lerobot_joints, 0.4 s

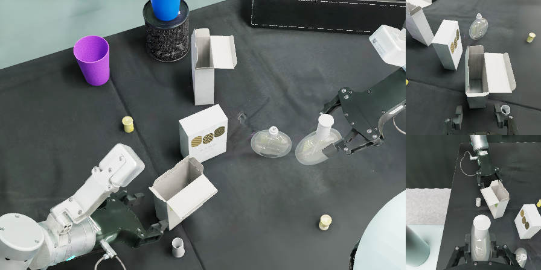R joints 72 69 -85 -98 54 2 59, 377 -120 212, -3 86 -51, 100 4 0, 28. L joints -29 54 47 -95 -29 19 -44, 421 139 79, 26 -72 -64, -94 -34 0, 52. Camera 6 207 961, 50 -19 -85, -36 -93 0
{"right_j1.pos": 72.1, "right_j2.pos": 69.0, "right_j3.pos": -85.4, "right_j4.pos": -98.0, "right_j5.pos": 54.2, "right_j6.pos": 2.1, "right_j7.pos": 58.9, "right_grip.pos": 40, "left_j1.pos": -28.9, "left_j2.pos": 54.1, "left_j3.pos": 46.5, "left_j4.pos": -94.7, "left_j5.pos": -29.4, "left_j6.pos": 19.4, "left_j7.pos": -44.1, "left_grip.pos": 74}

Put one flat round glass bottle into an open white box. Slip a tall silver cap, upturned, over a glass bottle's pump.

{"right_j1.pos": 72.1, "right_j2.pos": 69.0, "right_j3.pos": -85.4, "right_j4.pos": -98.0, "right_j5.pos": 54.2, "right_j6.pos": 2.1, "right_j7.pos": 58.9, "right_grip.pos": 0, "left_j1.pos": -30.2, "left_j2.pos": 47.6, "left_j3.pos": 48.9, "left_j4.pos": -90.1, "left_j5.pos": -26.1, "left_j6.pos": 19.4, "left_j7.pos": -42.5, "left_grip.pos": 65}
